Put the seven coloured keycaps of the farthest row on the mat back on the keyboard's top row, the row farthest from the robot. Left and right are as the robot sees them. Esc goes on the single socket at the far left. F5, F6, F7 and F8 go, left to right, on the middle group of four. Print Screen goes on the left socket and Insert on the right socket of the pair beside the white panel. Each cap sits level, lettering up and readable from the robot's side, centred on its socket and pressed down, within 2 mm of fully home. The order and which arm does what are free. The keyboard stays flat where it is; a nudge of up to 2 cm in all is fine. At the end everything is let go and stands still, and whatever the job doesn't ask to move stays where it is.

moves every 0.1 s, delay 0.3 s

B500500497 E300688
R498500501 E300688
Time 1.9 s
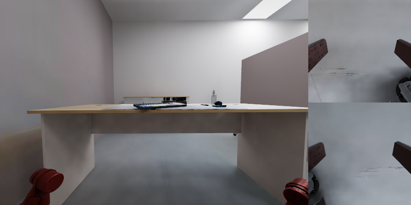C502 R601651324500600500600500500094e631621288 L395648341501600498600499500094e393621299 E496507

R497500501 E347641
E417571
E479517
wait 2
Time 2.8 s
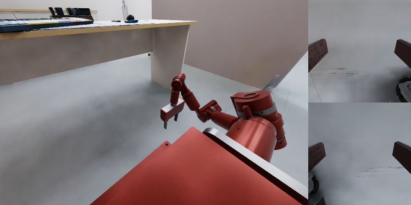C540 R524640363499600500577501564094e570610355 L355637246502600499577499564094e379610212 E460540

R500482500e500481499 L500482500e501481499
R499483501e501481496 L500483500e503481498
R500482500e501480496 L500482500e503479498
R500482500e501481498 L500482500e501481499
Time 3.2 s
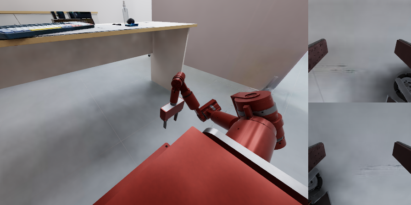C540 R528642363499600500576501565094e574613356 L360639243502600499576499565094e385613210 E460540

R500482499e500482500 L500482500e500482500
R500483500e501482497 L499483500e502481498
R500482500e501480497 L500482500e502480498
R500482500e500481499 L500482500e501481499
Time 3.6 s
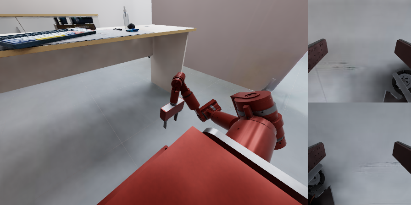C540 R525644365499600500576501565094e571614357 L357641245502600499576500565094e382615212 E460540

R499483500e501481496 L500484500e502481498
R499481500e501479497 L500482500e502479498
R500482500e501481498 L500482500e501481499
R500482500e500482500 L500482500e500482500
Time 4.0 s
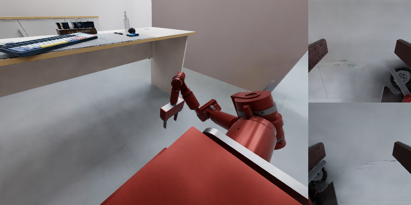C540 R528641364499600500576501565094e573612356 L359638244502600499576499565094e384612211 E460540

R499483501e501481497 L500483500e502481498
R500481501e501480497 L500482500e502480498
R500482500e500482498 L500482500e501481499
R499484500e501481496 L500483500e502480498
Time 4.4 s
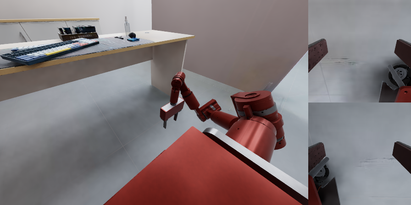C540 R524645367499600500577501564094e569616359 L354642250502600499577499564094e378616216 E460540

R500482499e502480496 L500482500e502479498
R500482500e501481498 L500482500e501480499
R500482500e500482500 L500482500e500482500
R500483500e501481497 L499483501e502481499
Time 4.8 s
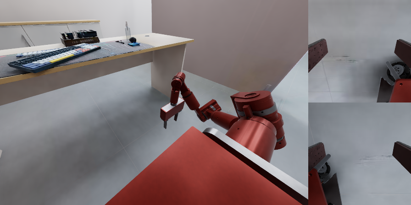C540 R528642366500600500577500564094e573613357 L359639247502600499577499564094e383613214 E460540

R499481500e501480497 L500482500e502479499
R500482500e500481499 L500482500e501481499
R500482500e500482500 L500482500e500482500
R500483501e501482497 L500483500e502481498
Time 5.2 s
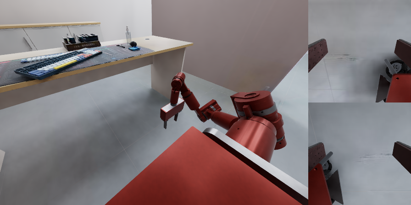C540 R529644364500600500577500564094e574614356 L359641246501600499577500564094e383614213 E460540

R500482500e501481497 L500482500e502480498
R500482500e500481499 L500482500e501481499
R499483500e501481497 L500483500e502481498
R499482500e501480497 L500482500e502479498
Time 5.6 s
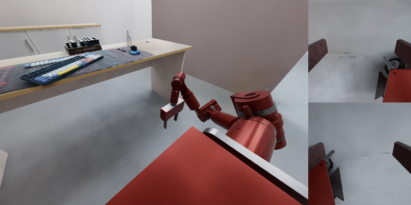C540 R527641364499600500576501565094e572611355 L358638245502600499576499565094e382611211 E460540

R500482500e500481498 L500482500e501481499
R500482500e500482499 L500482500e500482500
R500483500e501481497 L500483500e502481498
R500482500e501480497 L500482500e502480498
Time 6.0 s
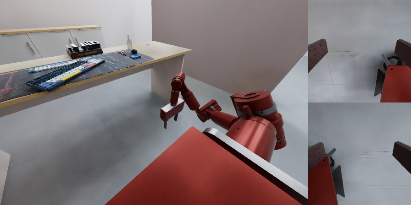C539 R526640365499600500576500565094e571611357 L358637245502600499576499565094e383611212 E460540

R500482500e500481499 L500482500e501481499
R500483500e501481496 L499483500e503480498
R499481500e501479496 L500482500e503479498
R500482500e501481498 L500482500e501481499
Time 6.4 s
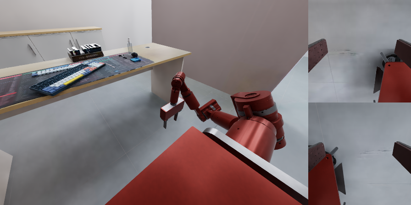C539 R527640365499600500575501566094e573611357 L360638244502600499575499566094e385611211 E460540

R500482500e500482500 L500482500e500482500
R500483500e501482497 L500483500e502481498
R500482500e501480497 L500482500e501480498
R500482500e500481499 L500482500e500481500
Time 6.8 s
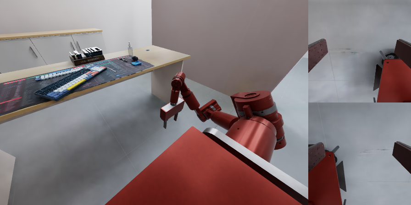C540 R527642362499600500576501565094e572612354 L358639242502600499576500565094e383613209 E460540

R500483500e501481497 L500483501e502481499
R499482500e501480497 L500482500e502479498
R499482500e500481499 L500482500e501481499
R500482500e500482500 L500482500e500482500
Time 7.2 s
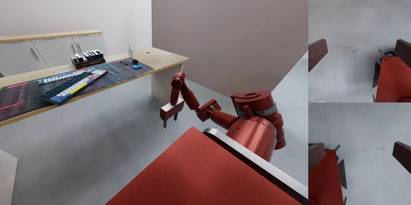C540 R526642364499600500577501564094e571613356 L357639245502600499576499565094e381613212 E460540

R500483501e501482497 L499483500e502481498
R500482500e501480497 L500482500e502480498
R500482500e500481499 L500482500e501481500
R500483500e501481496 L500483500e502481498
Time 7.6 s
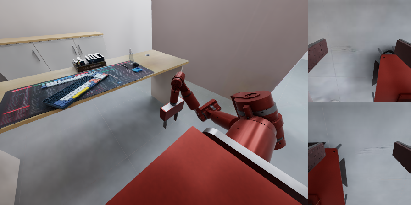C540 R525642366499600500577501564094e570613358 L356639247502600499577499564094e380613214 E460540

R499482500e501480496 L500481500e502479498
R500482500e501481498 L500482500e501481499
R500483500e502481496 L500484500e503480497
R500482500e502479496 L500482500e503479498
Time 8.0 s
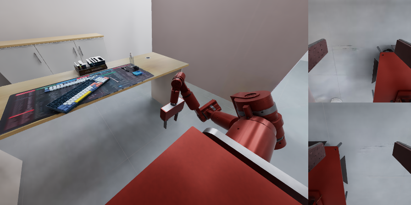C540 R531640366499600500577501564094e576611357 L362638247502600499576499564094e386611214 E460540

R499482500e501480498 L500482500e502480499
R500488500e499488499 L500488500e500487500
R500496500e501495496 L500496500e502494498
R500498500e500497499 L500497500e501497499
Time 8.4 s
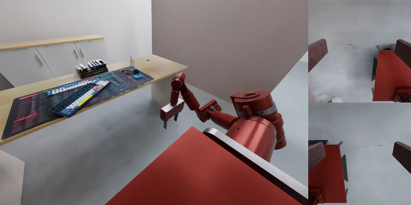C540 R528645362499600500577501564094e573616354 L358643245501600499577500564094e382617211 E460540

Re500499500 Le500499500
Re500499500 Le500499500
Re500499500 Le500500500
hold
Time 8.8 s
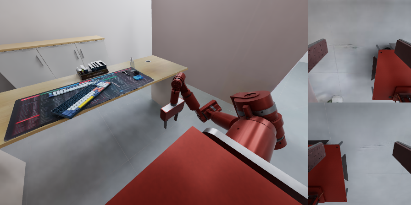C541 R527646362500600500576500565094e572616354 L358643242501600499576500565094e383616208 E460540

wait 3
R500492500e500492500 L500493500e500493500
R500485500e500485500 L500486500e500486500
R499483500e501482497 L499483500e502481498
R500482500e501480497 L500482500e502480498
R500482500e501481499 L500482500e501481499
R500483500e501481496 L500483500e502481498
R500482500e501480496 L500482500e503480498
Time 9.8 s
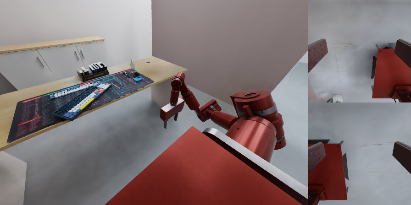C540 R526643364499600500576501565094e571613357 L357640245501600499576500565094e382614212 E460540

R500482500e501481498 L500482500e501481499
R500483501e502481495 L500483500e503480497
R500482500e502479496 L500482500e503479497
R500482499e501481497 L500482500e502480498
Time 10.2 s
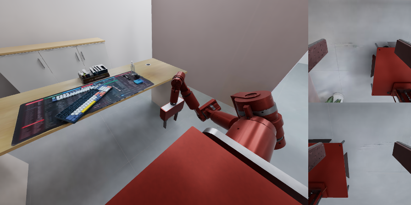C540 R527640364499600500576501564094e572611357 L358638246502600499577500564094e382612213 E460540

R500482500e500482499 L500482500e501482499
R500483501e502481497 L500484500e502481498
R500482500e501480497 L500482500e502480498
R500482500e500481499 L500482500e501481499
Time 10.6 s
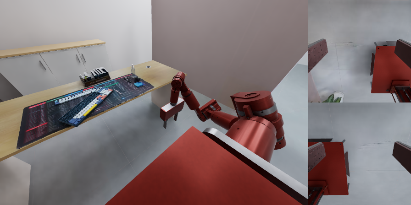C541 R524641362499600500575501566094e569612355 L357639240502600499575499566094e382612207 E460540

R500483500e502481496 L500483500e503481498
R499481500e501479497 L500482500e503480498
R500482500e501481498 L500482500e501481499
R500483501e502481495 L500483500e503480497
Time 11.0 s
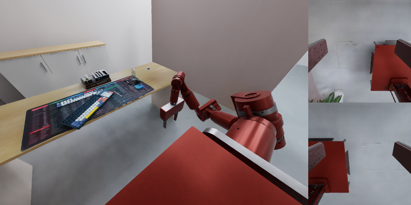C540 R529644364499600500577501564094e574615357 L359641246502600499577499564094e383615213 E460540

R500482500e502480495 L500482500e503479497
R500482500e501481497 L500482500e502480498
R500482500e501482499 L500482500e501482499
R500483500e502481497 L500483500e502481498
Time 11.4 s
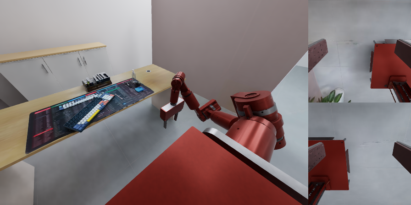C540 R526643363500600500576500565094e572614355 L358641242501600499576500565094e383614209 E460540

R500482500e502480497 L500482500e502480498
R500482500e501482498 L500482500e501481499
R500483500e502481496 L500483500e503481498
R500482500e502480496 L500482500e503480498
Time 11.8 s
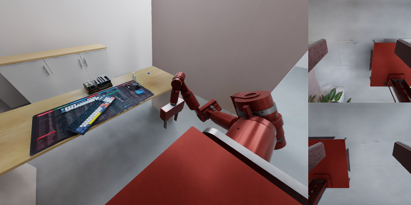C540 R527643363499600500576501565094e572614355 L358641243502600499576499565094e383614210 E460540

R500488500e501487498 L500489500e501487498
R500497500e502494495 L500496500e503493497
Re501497498 L501497499e501497499
Re500500500 L500500500e500500500
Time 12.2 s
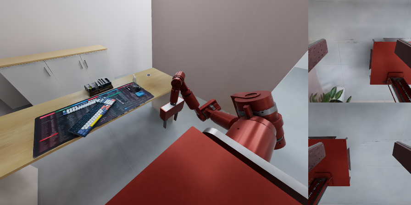C540 R528642366499600500576501565094e574613358 L360639246501600499576499565094e384613213 E460540

Re500500500 Le500500500
Re500499500 Le500499500
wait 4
R501499501e501499501
R502499504500498500500e502498502
R504499508500496499500e504497503
R507499512500494499500e507495504
R509498515500492499500e510494505
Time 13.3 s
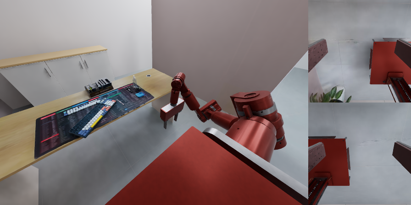C540 R528642361500600500575500566094e574612353 L360639240501600499576500565094e385612207 E460540

R512498518500491499500e511493506
R514498520499490499500e513492506
R516497522499490499500e514490507
R518496524500489500500e516489507
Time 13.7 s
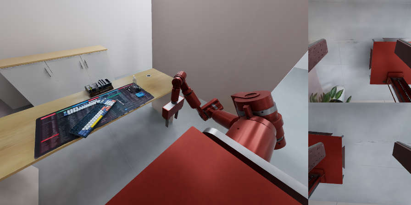C540 R531642366501600500567500574094e577610354 L360639240501600499576500565094e385612207 E460540

R519496525500488500500e517489506
R521495526499487499500e517488507
R523495526499487499500e517487506
R525494527500487500500e519488505
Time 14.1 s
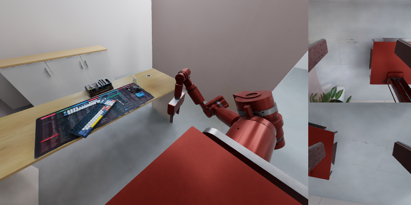C540 R538641376502600499553500585094e583607357 L360639240501600499576500565094e385612207 E460540

R526494526500487501500e519488504
R527494524500488501500e518487503
R527493523500489500500e517487503
R526492522500489500500e516487503
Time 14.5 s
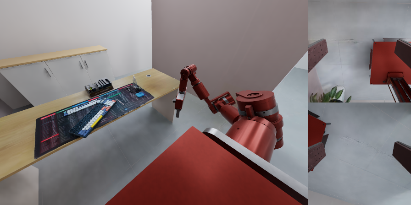C540 R548639387503600498534501594094e591601360 L360639240501600499576500565094e385612207 E460540

R526493520500489501500e516488502
R525493518500490501500e515489500
R523493516501491501500e514490500
R521494513501492501500e512491499
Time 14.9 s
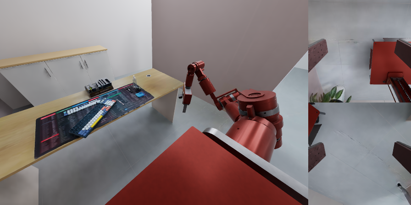C540 R559637397502600499516501599094e598596361 L360639240501600499576500565094e385612207 E460540

R518495511500494501500e510493500
R515496509500495501500e508493500
R511497506500496500500e506495499
R506498503e503497500
